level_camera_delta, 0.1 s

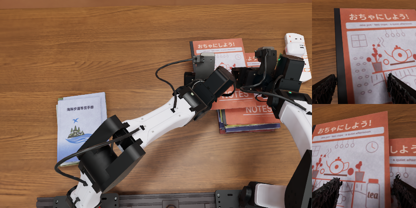R 282 766 372, -29 66 69, 95 26 15, 62. L 153 771 359, 20 66 72, 98 -17 -11, 62. Camera 897, 0 95 32, 100 0 0

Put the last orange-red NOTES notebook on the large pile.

R494459482514483506501 L549459483505503487501
